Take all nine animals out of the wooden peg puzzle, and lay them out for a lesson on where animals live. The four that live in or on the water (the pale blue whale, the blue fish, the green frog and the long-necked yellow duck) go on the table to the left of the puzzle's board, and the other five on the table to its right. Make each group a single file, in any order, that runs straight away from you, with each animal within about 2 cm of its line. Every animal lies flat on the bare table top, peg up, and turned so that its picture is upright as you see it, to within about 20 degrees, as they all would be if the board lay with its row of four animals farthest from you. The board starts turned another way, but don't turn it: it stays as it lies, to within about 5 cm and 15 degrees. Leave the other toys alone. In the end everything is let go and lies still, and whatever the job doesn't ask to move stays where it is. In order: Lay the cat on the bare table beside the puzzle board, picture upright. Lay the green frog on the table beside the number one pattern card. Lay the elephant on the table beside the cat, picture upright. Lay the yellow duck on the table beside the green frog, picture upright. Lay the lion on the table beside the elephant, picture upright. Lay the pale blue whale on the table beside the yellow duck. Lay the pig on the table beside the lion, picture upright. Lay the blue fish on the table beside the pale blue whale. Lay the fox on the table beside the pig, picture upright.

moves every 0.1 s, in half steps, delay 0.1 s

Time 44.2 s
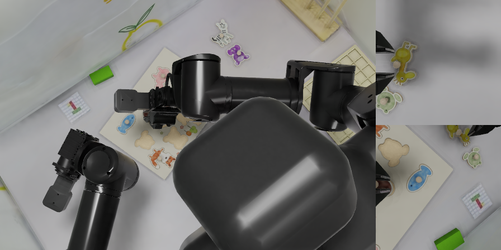C581 R478798305462593500499499600011e574726298 L445799275500600500411500545026e454724205

hold
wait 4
R510498504500488500490 L507498507497512501500
R520498506500474500490 L514496511496524502500
R530496512501464498490 L519496519495532504500
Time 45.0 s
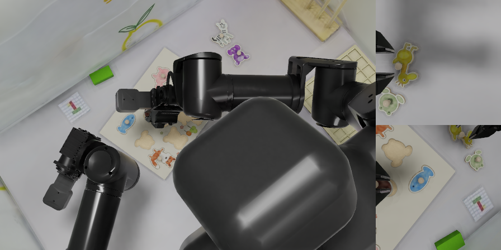C581 R480798305462593497493500600011e576725301 L446799276500600499413500550026e453724205

R535494513501460498490 L523496524495536504500
R539494518503460499490 L525494528495538504500
R540496516504460500490 L524494525496536507500
R541498514502460501490 L524496525496536507500
